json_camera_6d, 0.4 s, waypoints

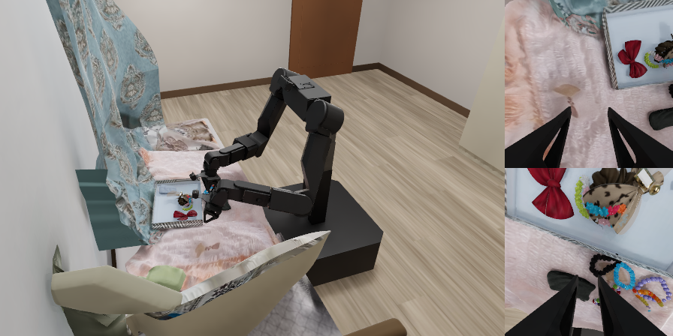R -212 110 1871, -13 89 44, -47 -45 76, 29. L -195 207 1628, -47 72 51, 3 -57 82, 55. Base. Camera 1220, 0 -83 -56
{"right": {"position": [-0.212, 0.110, 1.871], "rotation": [-0.873, 0.105, -0.476, -0.469, -0.448, 0.761], "gripper": 0.029}, "left": {"position": [-0.195, 0.207, 1.628], "rotation": [-0.884, -0.399, -0.245, 0.027, -0.566, 0.824], "gripper": 0.055}, "base": [0.000, 0.000, 0.000]}

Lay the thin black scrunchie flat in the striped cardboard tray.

{"right": {"position": [-0.209, 0.130, 1.883], "rotation": [-0.842, 0.092, -0.531, -0.508, -0.463, 0.726], "gripper": 0.028}, "left": {"position": [-0.174, 0.208, 1.613], "rotation": [-0.880, -0.406, -0.247, 0.027, -0.562, 0.827], "gripper": 0.056}, "base": [0.000, 0.000, 0.001]}
